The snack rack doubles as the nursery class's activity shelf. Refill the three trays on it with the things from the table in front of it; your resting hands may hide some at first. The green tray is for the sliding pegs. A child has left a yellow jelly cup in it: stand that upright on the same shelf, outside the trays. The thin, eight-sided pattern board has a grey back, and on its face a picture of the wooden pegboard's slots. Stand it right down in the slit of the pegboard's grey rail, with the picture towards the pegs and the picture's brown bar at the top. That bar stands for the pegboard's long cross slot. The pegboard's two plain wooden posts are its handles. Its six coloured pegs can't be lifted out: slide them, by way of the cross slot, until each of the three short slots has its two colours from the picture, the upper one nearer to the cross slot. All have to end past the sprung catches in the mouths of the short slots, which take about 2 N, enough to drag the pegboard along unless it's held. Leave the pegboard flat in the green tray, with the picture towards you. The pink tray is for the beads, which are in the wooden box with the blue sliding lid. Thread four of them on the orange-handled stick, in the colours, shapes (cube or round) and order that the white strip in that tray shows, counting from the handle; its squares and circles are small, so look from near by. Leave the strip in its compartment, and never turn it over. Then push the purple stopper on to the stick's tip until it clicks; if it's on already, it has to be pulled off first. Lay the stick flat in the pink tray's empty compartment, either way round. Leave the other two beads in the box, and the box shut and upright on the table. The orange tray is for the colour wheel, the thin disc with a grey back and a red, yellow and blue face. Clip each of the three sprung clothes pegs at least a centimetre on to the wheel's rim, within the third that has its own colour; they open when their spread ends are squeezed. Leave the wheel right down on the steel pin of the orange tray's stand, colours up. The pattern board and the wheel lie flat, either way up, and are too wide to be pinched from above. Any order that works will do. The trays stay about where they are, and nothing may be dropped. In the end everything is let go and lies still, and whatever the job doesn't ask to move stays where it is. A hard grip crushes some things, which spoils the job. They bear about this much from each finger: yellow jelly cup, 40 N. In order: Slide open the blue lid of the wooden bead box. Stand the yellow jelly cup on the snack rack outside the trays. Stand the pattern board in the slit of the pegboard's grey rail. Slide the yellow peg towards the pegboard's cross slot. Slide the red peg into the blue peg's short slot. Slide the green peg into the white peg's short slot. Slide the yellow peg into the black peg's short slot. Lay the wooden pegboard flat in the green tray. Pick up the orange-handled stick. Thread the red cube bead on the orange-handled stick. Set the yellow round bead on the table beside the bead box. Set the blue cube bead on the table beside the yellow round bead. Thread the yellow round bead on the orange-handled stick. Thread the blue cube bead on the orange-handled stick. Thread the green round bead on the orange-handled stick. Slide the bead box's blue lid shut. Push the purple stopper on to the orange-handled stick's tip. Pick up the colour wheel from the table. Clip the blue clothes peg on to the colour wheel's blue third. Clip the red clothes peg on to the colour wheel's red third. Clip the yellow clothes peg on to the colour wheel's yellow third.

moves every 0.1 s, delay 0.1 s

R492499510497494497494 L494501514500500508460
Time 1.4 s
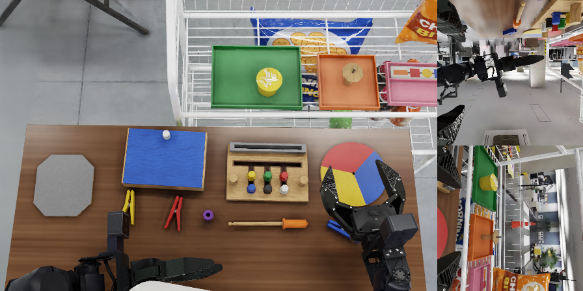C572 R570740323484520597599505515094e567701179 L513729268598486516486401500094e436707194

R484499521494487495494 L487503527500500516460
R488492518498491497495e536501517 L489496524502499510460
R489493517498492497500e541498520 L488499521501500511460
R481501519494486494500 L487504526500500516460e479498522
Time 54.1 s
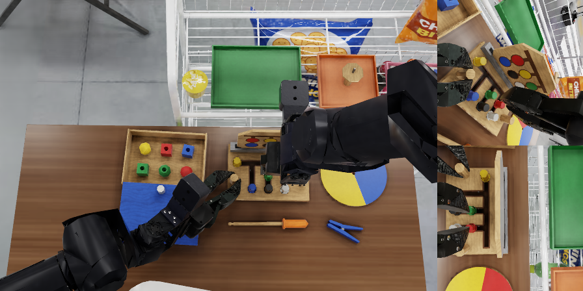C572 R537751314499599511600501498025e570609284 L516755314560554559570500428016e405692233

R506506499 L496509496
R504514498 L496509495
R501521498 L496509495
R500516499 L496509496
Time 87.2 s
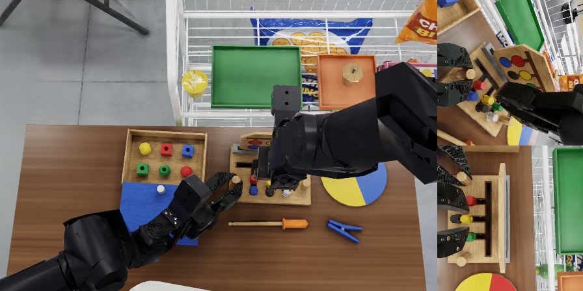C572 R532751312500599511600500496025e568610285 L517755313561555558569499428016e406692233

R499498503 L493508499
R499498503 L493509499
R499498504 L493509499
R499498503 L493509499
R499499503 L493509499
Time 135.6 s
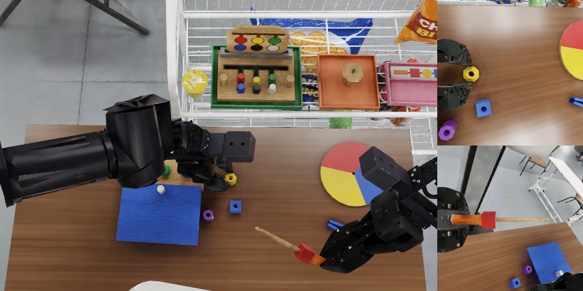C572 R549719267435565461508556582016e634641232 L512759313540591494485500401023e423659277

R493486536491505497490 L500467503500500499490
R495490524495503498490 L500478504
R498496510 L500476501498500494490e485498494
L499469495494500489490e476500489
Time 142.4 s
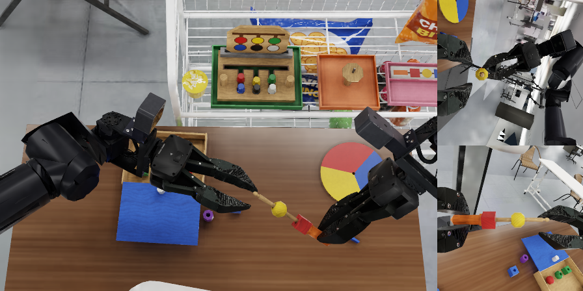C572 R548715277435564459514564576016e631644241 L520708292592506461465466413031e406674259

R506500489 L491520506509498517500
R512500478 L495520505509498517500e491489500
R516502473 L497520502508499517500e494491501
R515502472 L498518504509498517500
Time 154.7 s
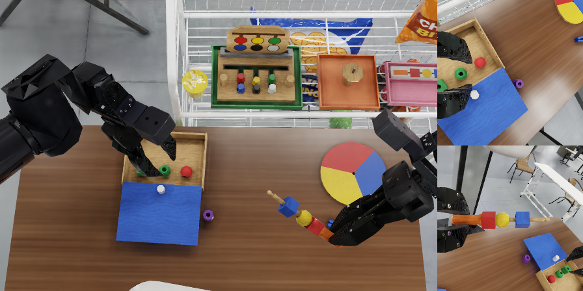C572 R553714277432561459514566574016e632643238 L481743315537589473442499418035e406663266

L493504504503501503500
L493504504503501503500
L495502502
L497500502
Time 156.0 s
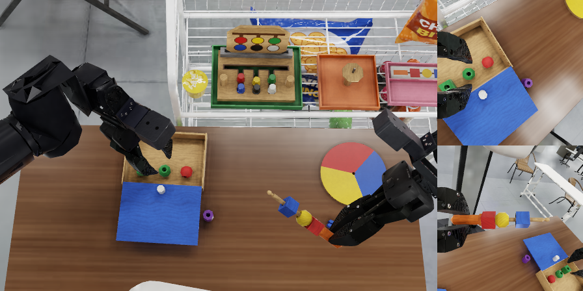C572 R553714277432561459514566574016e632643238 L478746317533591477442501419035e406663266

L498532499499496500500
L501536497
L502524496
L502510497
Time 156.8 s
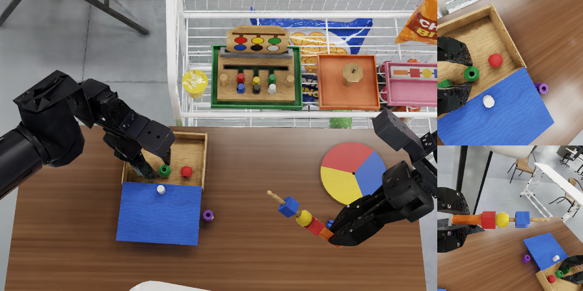C572 R553714277432561459514566574016e632643238 L477759318534591478445500416025e409668266

L502500499500500500478
L502500499500500500478
L501501499500500500478
R497500500 L501486499
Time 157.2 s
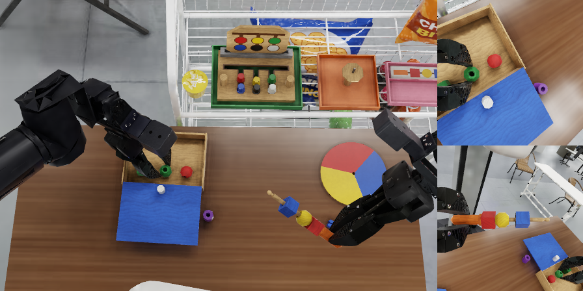C572 R553714277432561459514566574016e632643238 L478759317534591478445500416023e409667266

R495500501501499499490 L501470499499500499490
R495500501 L501468502
R497500502 L506469500498499494490
L513468494495499490490
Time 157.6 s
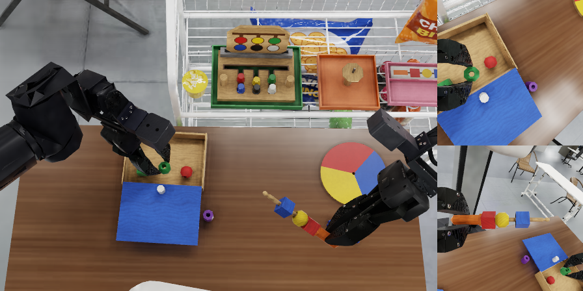C572 R551714277433561459513565575016e632643239 L479749316536590476445500416023e407665266

L511473496495499491490
L515475494494499489490
L519473492492499486490
L519473491491498485490
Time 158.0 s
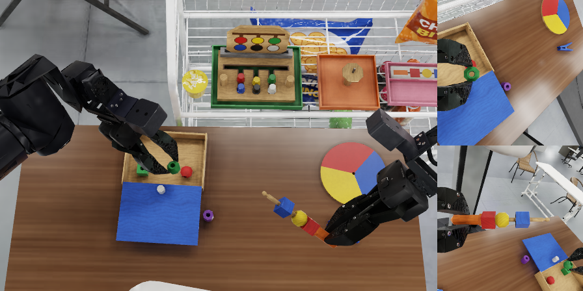C572 R551714277433561459513565575016e632644239 L485738313550581468446500416023e406664265

L520474491490498484490e504512496
L521474490490499484490e506514496
L522474490491498484490
L522473490491498484490
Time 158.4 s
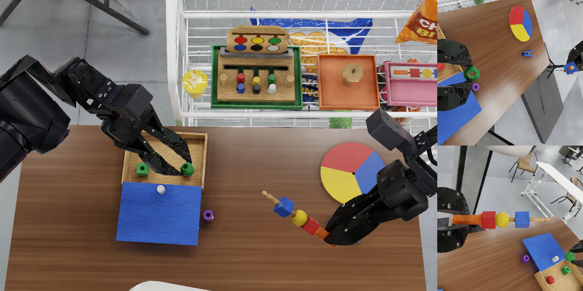C572 R551714277433561459513565575016e632644239 L493726309567562459448499414023e407668264

L521473490490499484490
L521474490490499484490
L521474490491499484490
L520473490491499484490
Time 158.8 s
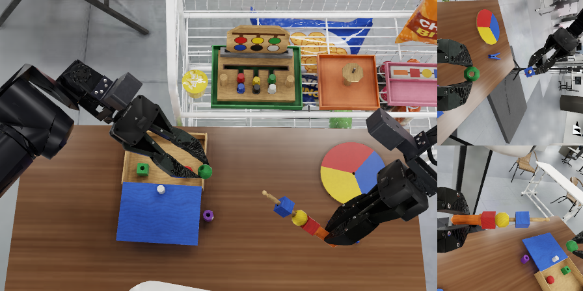C572 R551714277433561459513565575016e632644239 L501715305579539453450498413023e409673262

L521472490490499484490
L520474490491499485490
L517478491492499487490
L513483493494499489490
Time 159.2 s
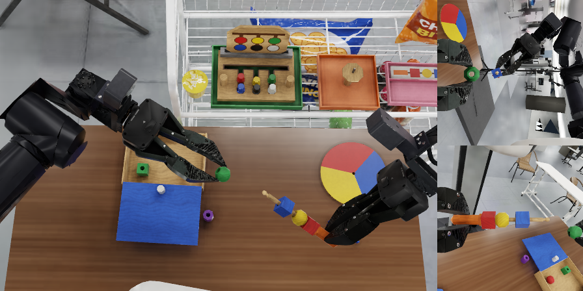C572 R551714277433561459513565575016e632644239 L509704301586514451451497413023e411677260

L513489493496499493490
L514493493497500495490
L512495493498500496490
L510496495498500497490
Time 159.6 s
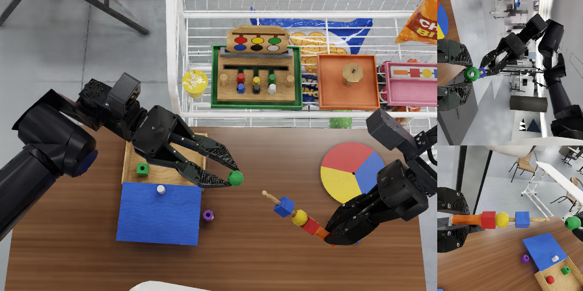C572 R551714277433561459513565575016e632644239 L514700298587503452452496413023e413680259

L507496496498500497490
L507496497499500497490
L507496496499500497490
L508495496499500497490
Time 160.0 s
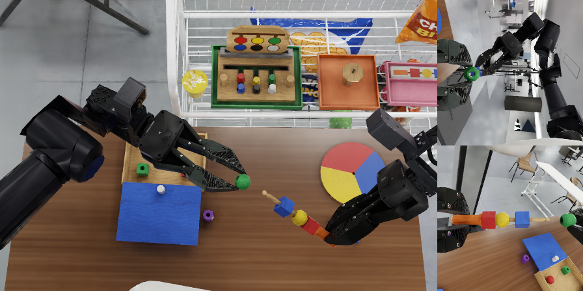C572 R551714277433561459513565575016e632644239 L516699297588499452452496412023e414682258

L506496497
L504497498
L502498499
hold
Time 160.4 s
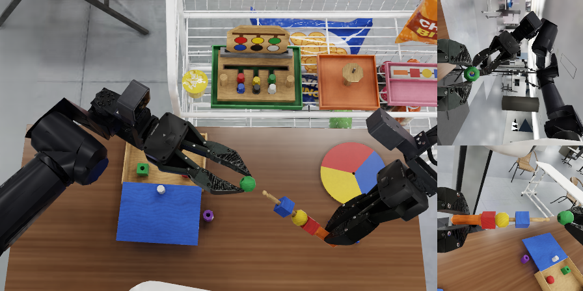C572 R551714277433561459513565575016e632644239 L518699296588497452452496412023e415683258

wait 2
L506500500
L509502500499501500490
L509504499
L505503499
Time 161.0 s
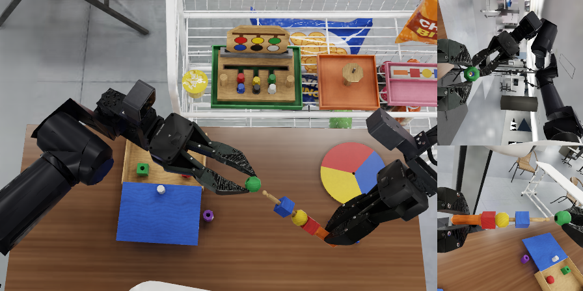C572 R551714277433561459513565575016e632644239 L520699296587496451451495413023e417683258

L504503498
L505504498
L504503497
L504503497
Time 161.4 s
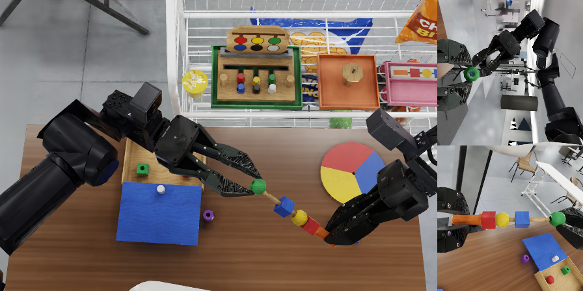C572 R551714277433561459513565575016e632644239 L522700295587496451451495413023e418684258

L505503497
L505503496
L503501497
hold
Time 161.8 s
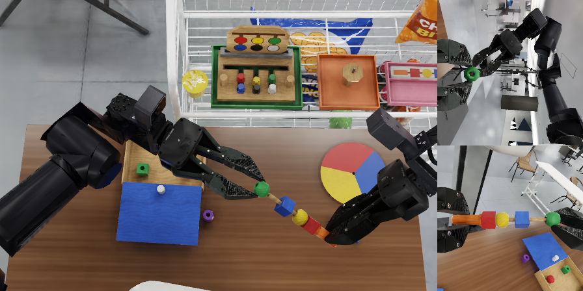C572 R551715277433562459514565575016e632644239 L524701294587497451451495413023e418684258

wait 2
L507504496
L514507492
L518509489
L517509489
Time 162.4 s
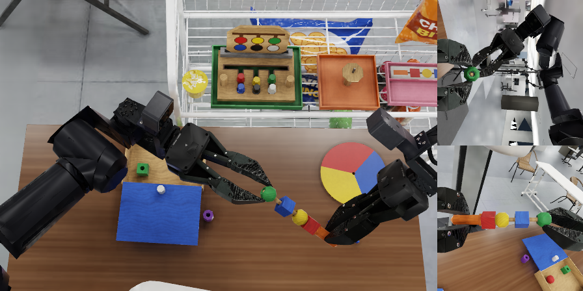C572 R551715277433562459514565575016e632644239 L527702292587497451451495413023e420685258

L509506494500500500514
L502502498500500500514
L499501501500500500512
L498501502500500500506
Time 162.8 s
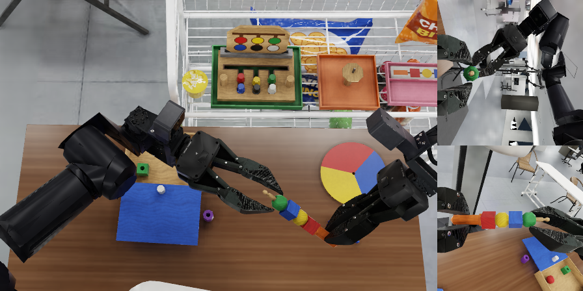C572 R551714277433561459513565575016e632644239 L531704290587496451451495413032e421687257

L485502508501501501500
L472502514
L471502518502499501500
L472508513508503505500
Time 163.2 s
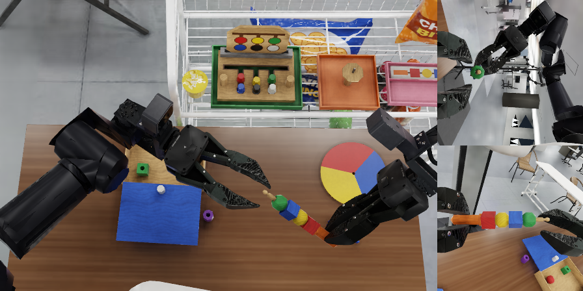C572 R551714277433561459513565575016e632644239 L524705293586498450450496414036e421685258

L472512509513506508500
L476512508515507509500
L480514504515507509500
L484513502516507509472
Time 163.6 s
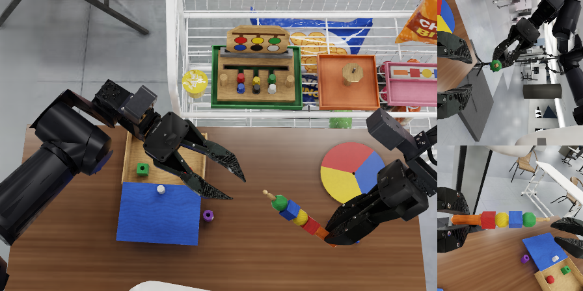C572 R551714277433561459513565575016e632644239 L514710296581516443442507419036e419681262

L483513502516508509472
L484511502515508509479
L485511502515507509493
L484511501516508509500
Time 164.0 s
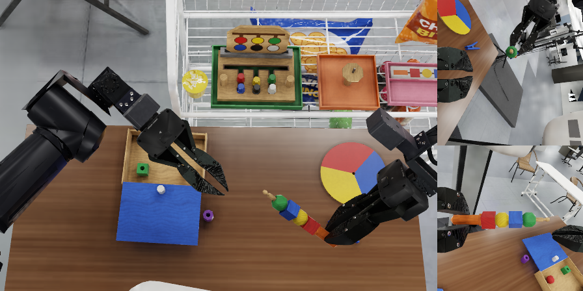C572 R551714277433561459513565575016e632644239 L508715296571538441432517429008e418677265

L484512502516508509500
L484511502515507509500e489481507
L485511502515507509500e488480506
L483511502516508510500
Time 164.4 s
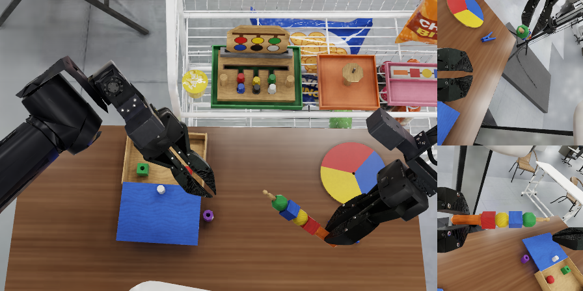C572 R551714277433561459513565575016e632644239 L503720296559559445422523442007e415671267

L484510502516508509500
L484510503515507509500
L485511503515507509500
L485510502515508509500
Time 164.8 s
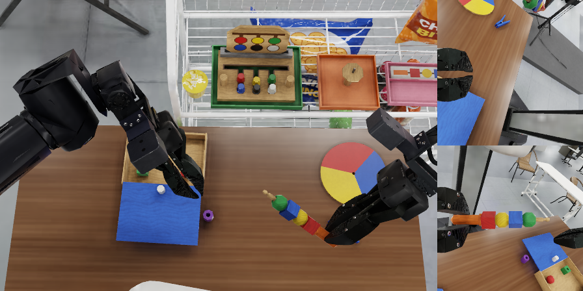C572 R551714277433561459513565575016e632644239 L497725297544578455413525458007e411666268

L484510502515508509500
L484510502516507509500
L484511502516507509500
L484511502515507509500
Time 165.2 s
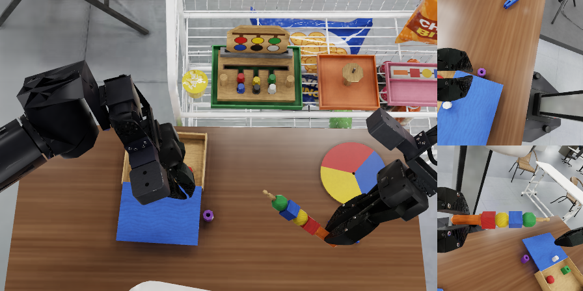C572 R551714277433561459513565575016e632644239 L491730298529591471406522474007e407663267

L484511502515507509500
L484511502515507508500
L484511501515507508500
L484511501514507508500
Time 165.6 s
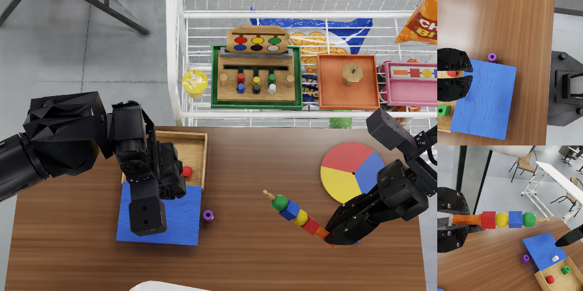C572 R551714277433561459513565575016e632644239 L485735299516598490402515489007e403662264

L487510500511506507500
L489508500509504506500
L490507500507503505500
L491506499506503504500
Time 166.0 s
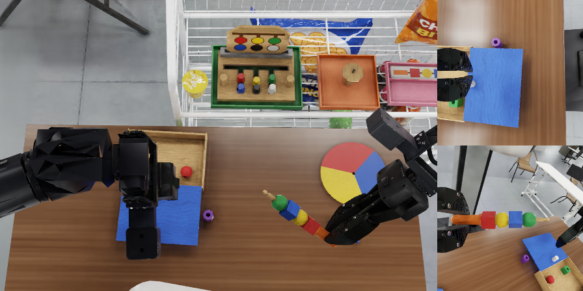C572 R551714277433561459513565575016e632644239 L481738299507600506400507500007e400662262

L492505500505502503500
L492505500505502503500
L492506501505502503500
L493505500504502503500
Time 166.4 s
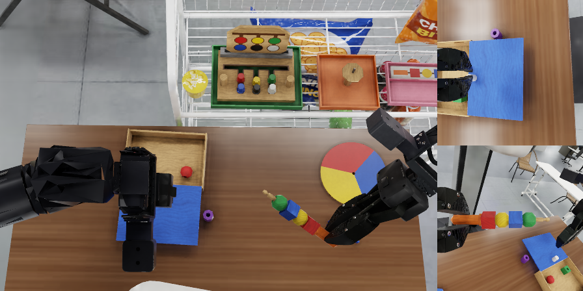C572 R551714277433561459513565575016e632644239 L478740299503599514400502505007e399662260

L496503500
L497501500
L497500501
L498500501
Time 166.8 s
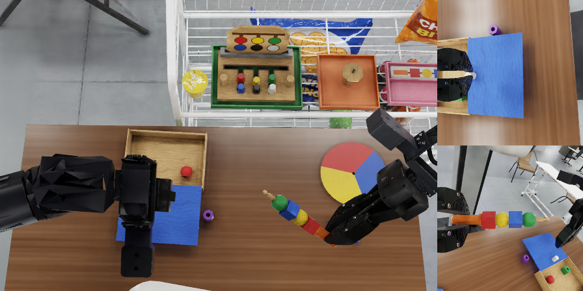C572 R551714277433561459513565575016e632644239 L477741299501599517400500506007e398663260

L498500501
L498500501
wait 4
L499515500
L498530500
L500523497
L502513505499500500500
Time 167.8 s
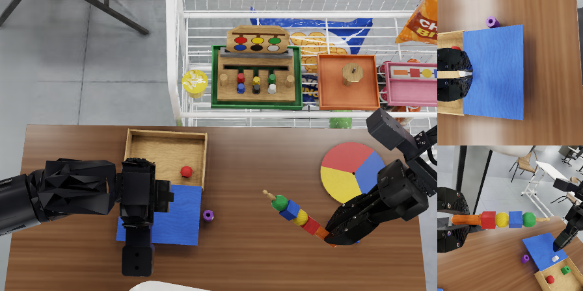C572 R551714277433561459513565575016e632644239 L476748300501599517400500505007e399664259

L503510516
L502507523
L502501527
L503498528
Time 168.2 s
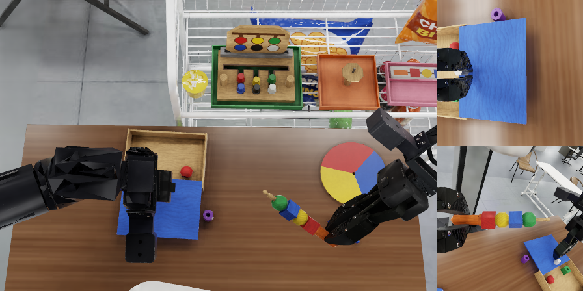C572 R551714277433561459513565575016e632644239 L476752307500599516400500505007e402665262

L504498528
L504498528
L504498528
L504498528
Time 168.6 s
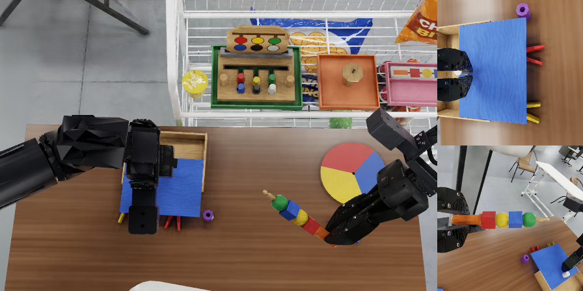C572 R551714277433561459513565575016e632644239 L476752318500599516400500505007e408663267

L504498528
L503498528
L503499528
L503498516
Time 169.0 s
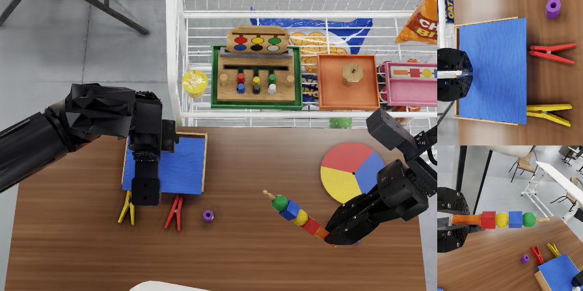C572 R551714277433561459513565575016e632644239 L477752330501599516400500505007e414661272

L503497505
L504485494499498498527
L506471487498495496527
L508476487496490493521
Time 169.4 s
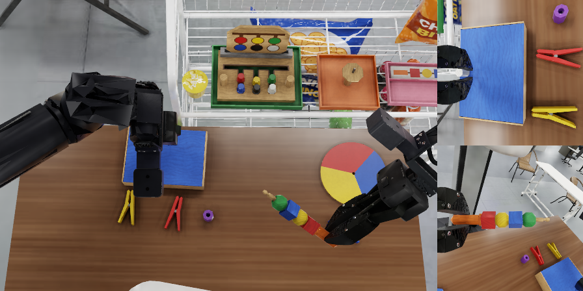C572 R551714277433561459513565575016e632644239 L478748330502599515400501502019e415660273

L509490487494487491509
L509499485492486490500
L508501486492486490500
L508502487493487490500
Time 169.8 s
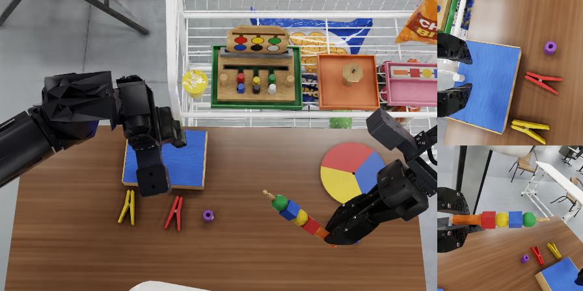C572 R551714277433561459513565575016e632644239 L481743325512599507402513482033e410662269

L509502487493487490500
L509502487492486490500e492514486
L509502487492486490500e492514485
L508502487493486491500
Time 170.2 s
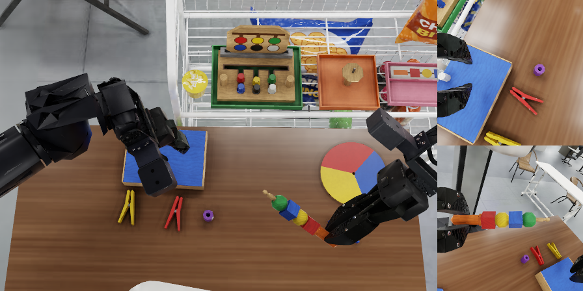C572 R551714277433561459513565575016e632644239 L484743320525597500411523461033e406666264

L508502488493486491500
L509501488493487490500
L508502488493486490500
L508501488492486490500
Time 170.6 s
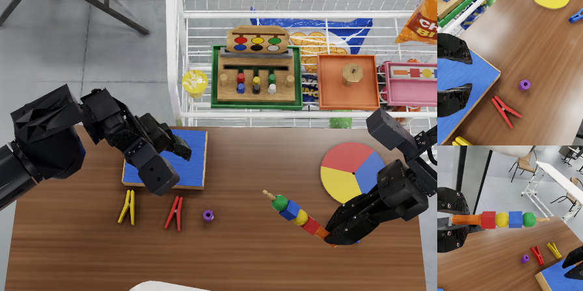C572 R551714277433561459513565575016e632644239 L487744316538593497425529441033e402669259

L508501487492487490500
L508501488493486490500
L507502488493486490500
L507502488492486490500
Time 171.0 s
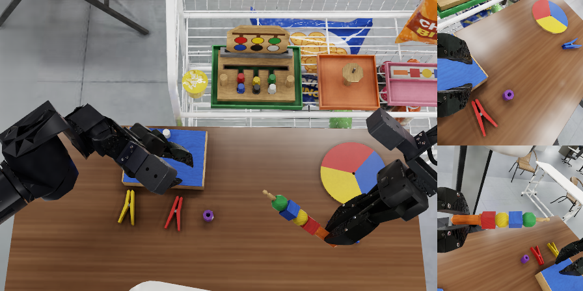C572 R551714277433561459513565575016e632644239 L491744311551586496443531423033e398672252

L507502488492486491500
L508501488493487491500
L508501488493487490500
L508501488493486490500
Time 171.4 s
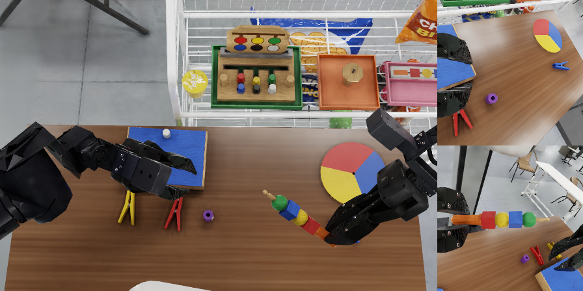C572 R551714277433561459513565575016e632644239 L494744307563578499465528411033e395675245

L507502487492486491500
L508502486492486491500
L508502488493486490500
L508501487492487490500
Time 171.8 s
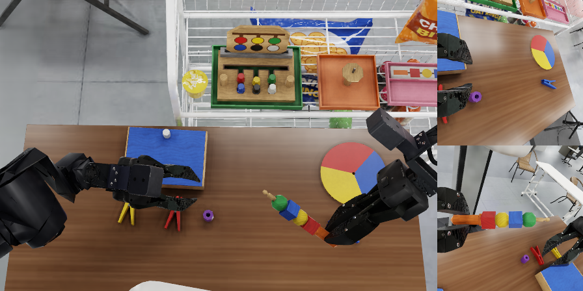C572 R551714277433561459513565575016e632644239 L497744303572569506488521403033e392677238

L507502486492486491500
L508501487493487491500e498508477
L507502487494490492500e500508480
L506502491495491494500
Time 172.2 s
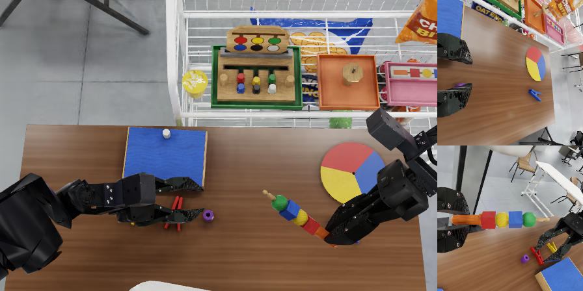C572 R551714277433561459513565575016e632644239 L499745299579560514509511401033e390679230

L506500492496493495500
L504500493496493495500
L504500493496493495500
L505500492497494495500
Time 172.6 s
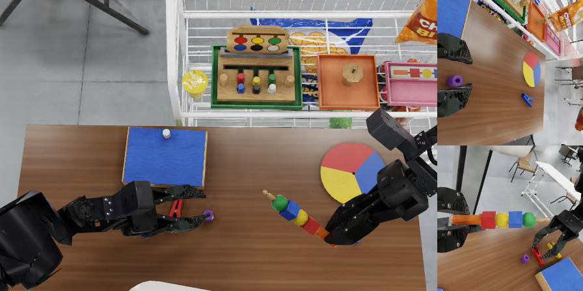C572 R551714277433561459513565575016e632644239 L501745296581555519521503402033e390680226

L504500494498496497500
L502500497
hold
hold
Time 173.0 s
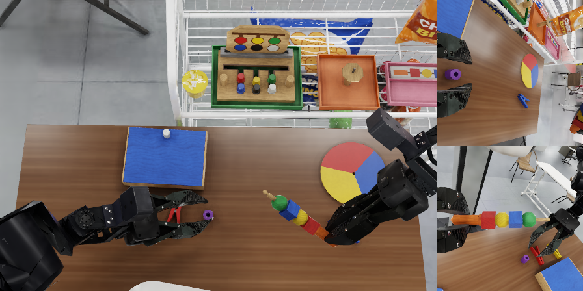C572 R551714277433561459513565575016e632644239 L502745294582553521525500403033e390681223

hold
L500510500
L500520499
L501524497
L502520498
